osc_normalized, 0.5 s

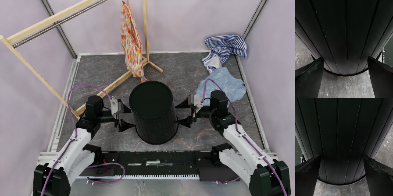R 178 -101 188, 12 98 -16, 99 -11 5, 72. L 173 112 163, 15 -96 -21, -99 -16 3, 71. Camera -178 7 963, 50 4 -87, 0 -100 -4

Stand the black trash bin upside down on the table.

[-0.003, 0.000, -0.017, -0.003, 0.014, 0.007, -0.66, -0.002, -0.003, -0.002, -0.009, 0.006, 0.004, -0.66]
